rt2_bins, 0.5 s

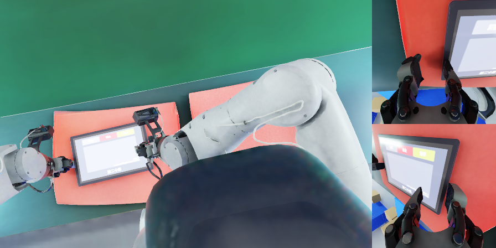R 279 148 50, 23 55 -80, 18 -83 -52, 47. L 266 401 41, 1 -9 -100, 3 -100 9, 41. Camera 188 27 958, 15 -3 -99, -19 -98 0

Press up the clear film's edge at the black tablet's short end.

0 128 128 128 128 128 128 158 129 125 128 128 128 128 169
